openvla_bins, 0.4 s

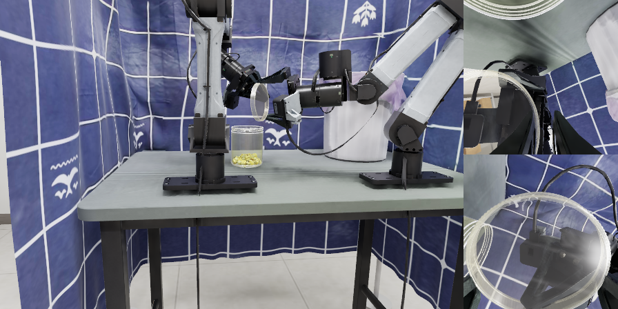R 89 -143 822, -91 0 42, -21 -87 -45, 97. L 87 -159 860, 76 65 -5, 42 -43 80, 17. Camera 204, 1 -98 -19

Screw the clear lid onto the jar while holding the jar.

127 129 127 128 128 128 207 101 136 132 167 143 136 44
